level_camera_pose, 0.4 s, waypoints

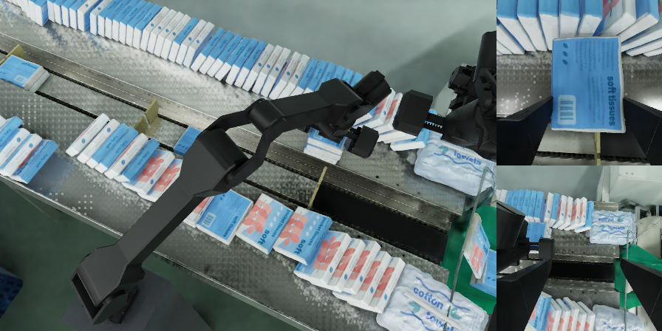R 329 541 353, 16 88 44, 93 2 -38, 86. L 188 753 488, 9 92 38, 90 8 -43, 78. Camera 864, 0 88 48, 100 0 0
R582635338516588544593502462086 L547688372509592538590508457078

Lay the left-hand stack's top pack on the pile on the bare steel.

R582635338516588544593502463086 L547688372510592537590507457086
